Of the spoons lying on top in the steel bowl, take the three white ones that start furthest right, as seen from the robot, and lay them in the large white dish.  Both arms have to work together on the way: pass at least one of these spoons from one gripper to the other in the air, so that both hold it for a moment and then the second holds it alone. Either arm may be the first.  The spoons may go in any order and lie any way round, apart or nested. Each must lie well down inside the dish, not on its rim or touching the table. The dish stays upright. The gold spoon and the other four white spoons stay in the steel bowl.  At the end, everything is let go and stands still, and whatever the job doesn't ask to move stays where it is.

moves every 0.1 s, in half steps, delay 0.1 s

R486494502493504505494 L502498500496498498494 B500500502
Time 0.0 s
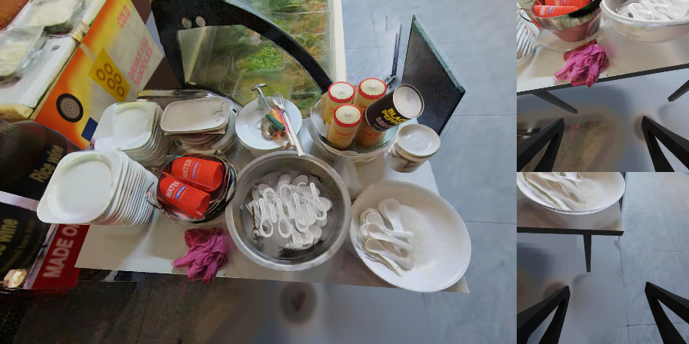C563 R590656195517562576598485490089e564624047 L447653214502559580597518485089e435624062 E500549

R468490500485506512494 L504498500491496495494
R451476508480510518488 L506494499489496493488
R435466514479512523488 L504488504489496493488
R424468519484506518488 L504488504489496495488
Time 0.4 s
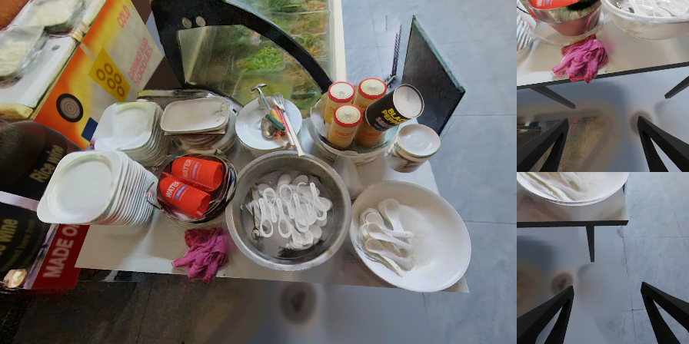C563 R584655195516574566598494483073e564624051 L447652213501564577598514487073e437624064 E500549

R418468518485498512488e671454536 L504488502487494495488
R439476509483496506488e680458539 L506490499489496495488
R438482507484494502488e648464545 L506488501491496495488
R419482512486488500488e609468552 L504490502489496495488
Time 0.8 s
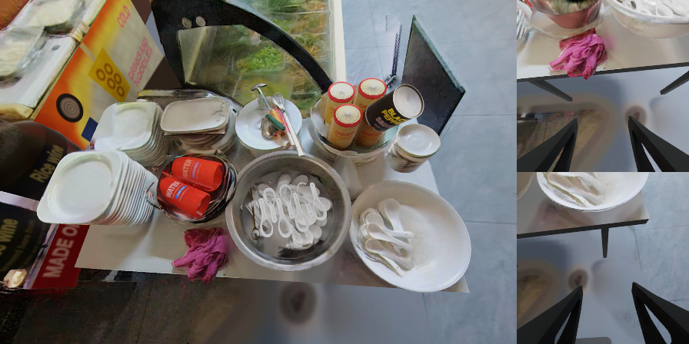C563 R573650198510577563599500484054e573620057 L448651213501570572599510488054e440623066 E500549

R409484515492484499488e568474550 L504490502489496495488
R422480521498486498488 L506488503491496493493
R436480524502490498489 L508488501491494493500
R432488518500490500493e510450535 L506492497487496495500e426452519
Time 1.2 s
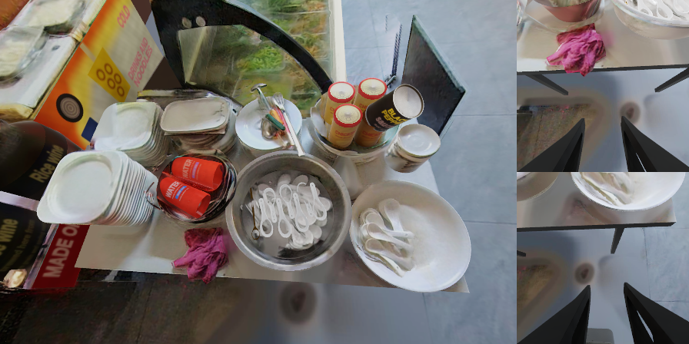C563 R558647202505579561600499493034e584616065 L450650213503573568600503493042e437621069 E500549

R417490516500486502500e515448539 L497490494484498498500e385442534
R426480519500486500500e507454539 L486488498482494500500e384438542
R455470525502494496500 L484486500486494500500
R437474526502490500500 L498480498494502501500
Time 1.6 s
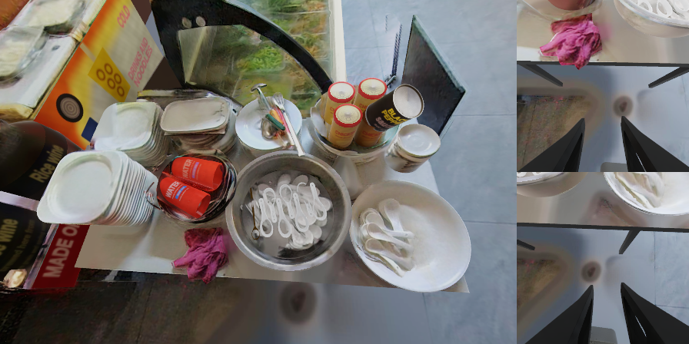C563 R543646205500579561600498502032e584611072 L451648212504579561600499495042e422615074 E500549

R423486517500488500500e493488545 L513482492498506502500e451482514
R423492513498488500500e499486544 L521484487498508502500e455484509
R451492512500494500500 L517490490498506500500
R474484517502498500500 L502486496
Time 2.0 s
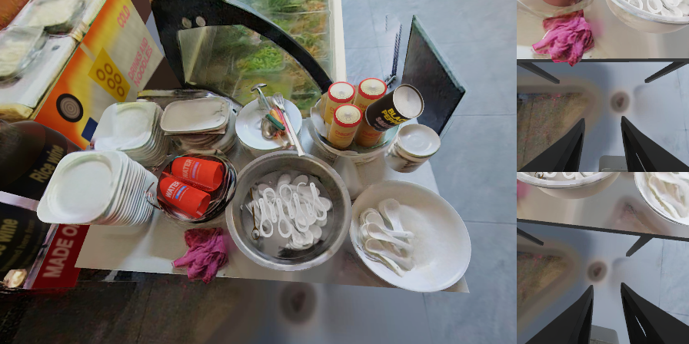C563 R528645207494580560600500510032e583609079 L456646210507580560600498491042e414612076 E500549

R471490511502496500500e509486527 L504488496500502502500e459482513
R466496506e516484530 L509490493e448478516
R470492505500494500500 L502492496500506504500
R487490510 L490490503501502506500
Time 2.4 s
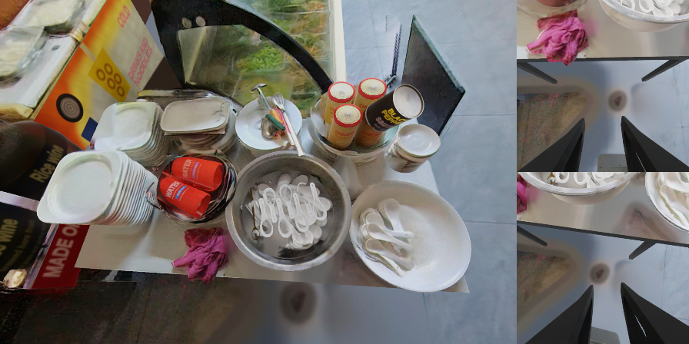C563 R522643209492580560599501513032e584607084 L457644208507580559599499489042e409610078 E500549

R491496507 L498492502
R484498502500498500500e514486520 L506492497e456476521
R482500500e521482524 L507494495500502500500e444470525
R480494504500496500500 L500492498e444468525
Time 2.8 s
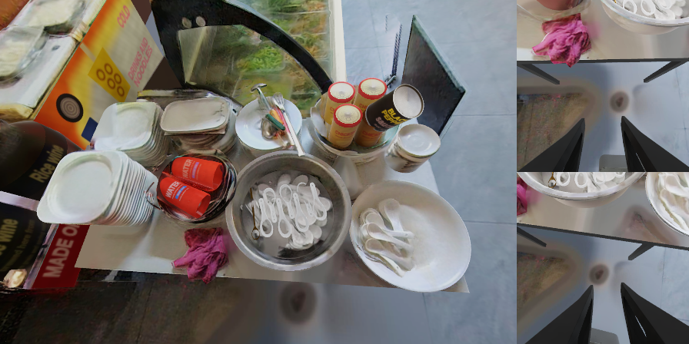C563 R519644209490580559599501514032e584606087 L460644207509580559599497488042e405608079 E500549

R499490510 L483490506
R498496504 L489492507
Re509492507 L496496502e487490508
R498502496e511494505 Le491492505
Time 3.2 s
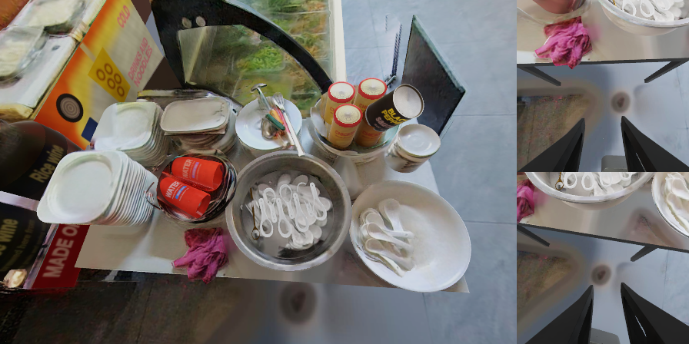C563 R519642211492579560599500514032e586604089 L457642208507579560599499489042e399605082 E500549

hold
L496500500
hold
L496500500
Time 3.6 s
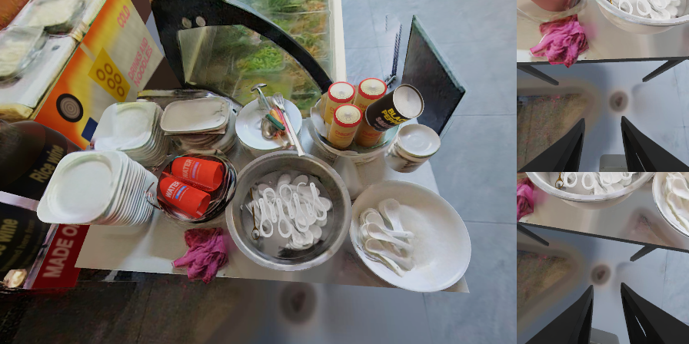C563 R519643210492579560599500514032e587604089 L458642208508580560599499489042e399604082 E500549

L496500500
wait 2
B505500500
B510500501
B515499500
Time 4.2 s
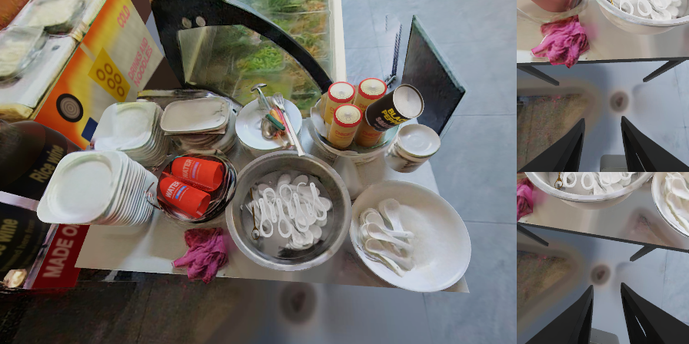C563 R519643211492579560599500514032e587604090 L458642208508580560599499489042e399604083 E500549

B518499500
B519499500
B520499500
B520499500
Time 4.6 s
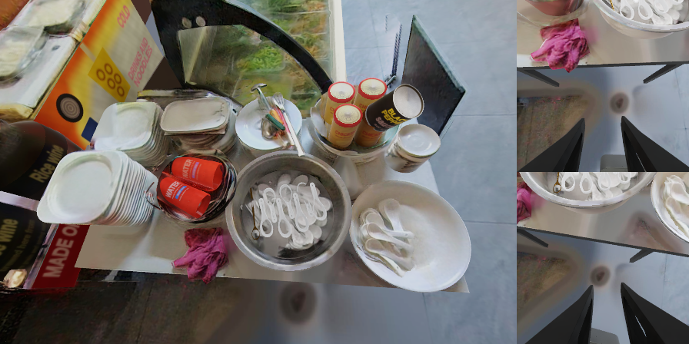C563 R520643215492579560599500514032e587604094 L459642213507580560599499489042e399604087 E500549

B520499500
B520499500
B520499500
B520499500
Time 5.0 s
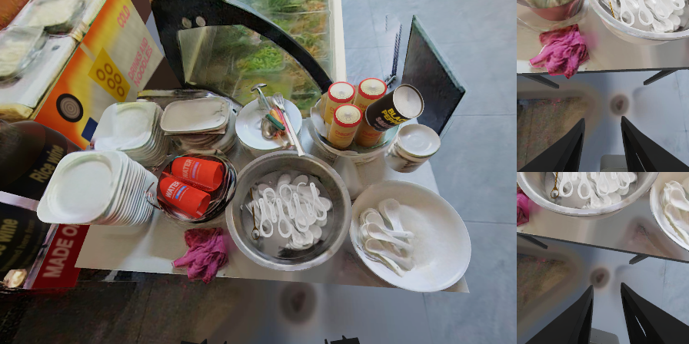C563 R521643220492579560599500514032e588604099 L459642218507580560599499489042e400604092 E500549

B520499500
B520499500
B520498500
B520498500
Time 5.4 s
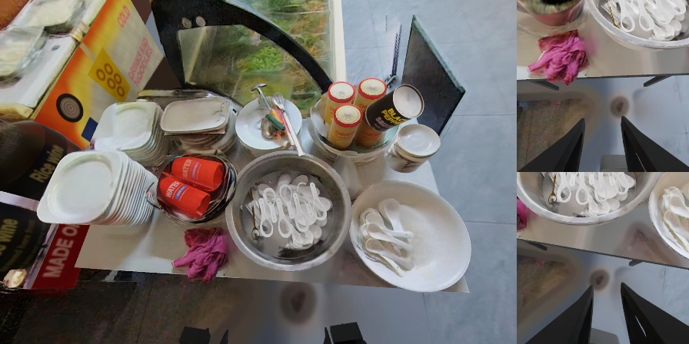C563 R521643225492579560599500514032e588604104 L460642223507580560599499489042e400604097 E500549

B520498500
B520498500
B520498500
B520498500
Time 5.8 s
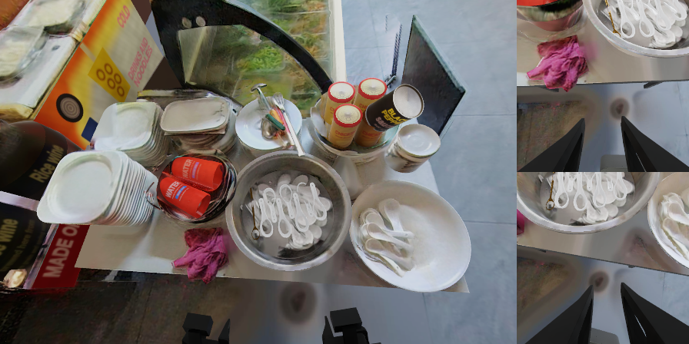C563 R522643230492579560599500514032e589604109 L460642228507580560599499489042e401604102 E500549

B520498500
B520498500
B519498500
B519498500
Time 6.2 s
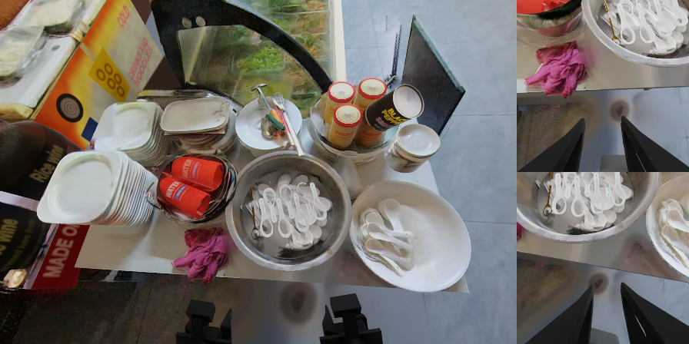C563 R523643235492579560599500514032e590604114 L461642233507580560599499489042e402604107 E500549

B519498500
B520498500
B520498500
B520498500
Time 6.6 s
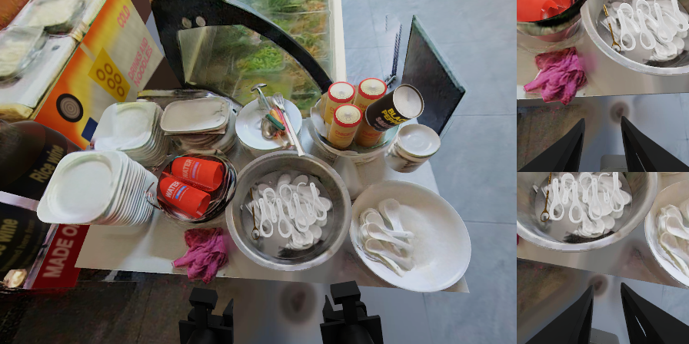C563 R523643240492579560599500514032e591604119 L462642238507580560599499489042e403604112 E500549

B520498500
B520498500
B520499500
B520499500
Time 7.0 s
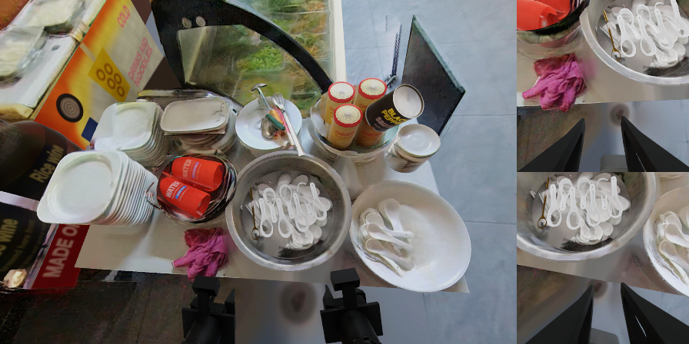C563 R524643245492579560599500514032e591604124 L463642243507580560599499489042e403604117 E500549

B520498500
B520498500
B520498500
B520498500
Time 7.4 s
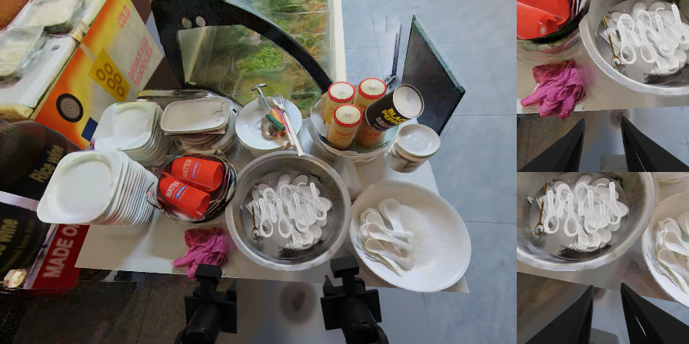C563 R525643250492579560599500514032e592604129 L463642247507580560599499489042e404604122 E500549

B520498500
B520498500
B520498500
B520498500
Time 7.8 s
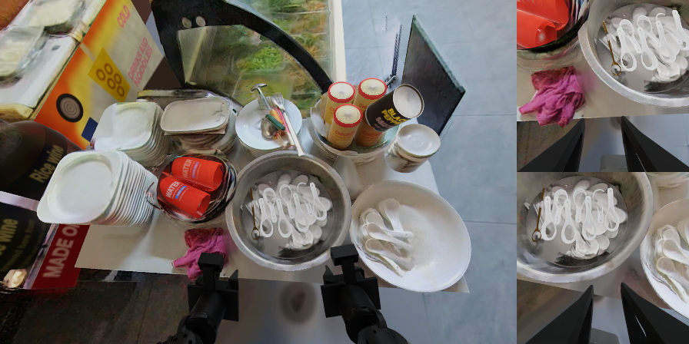C563 R525643255492579560599500514032e593604134 L464642252507580560599499489042e405604127 E500549

B520498500
B520498500
B520498500
B520498500
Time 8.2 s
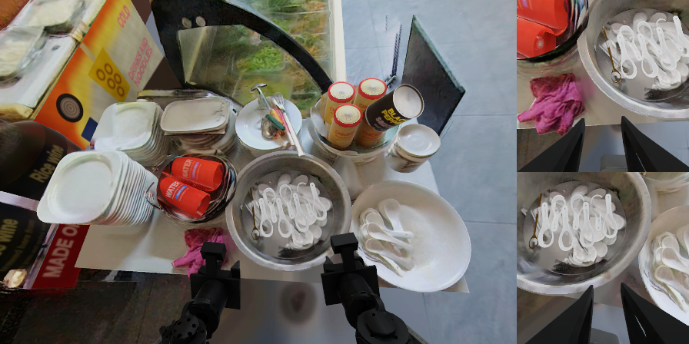C563 R526643260492579560599500514032e593604139 L465642257507580560599499489042e405604132 E500549

B520499500
B520499500
B520498500
B519498500
